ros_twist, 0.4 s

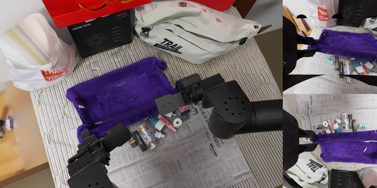R 382 -127 111, 26 -3 -97, 97 -1 26, 22. L 351 226 113, 45 12 -89, -87 -16 -46, 16. Camera 192 100 961, 27 -11 -96, -39 -92 -1

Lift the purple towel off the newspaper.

right_twist: {linear: {x: 0.003, y: 0.000, z: 0.019}, angular: {x: -0.05, y: 0.70, z: 0.01}}
right_gripper: {position: 0.015}
left_twist: {linear: {x: 0.005, y: 0.003, z: 0.022}, angular: {x: -0.06, y: 0.68, z: 0.01}}
left_gripper: {position: 0.010}
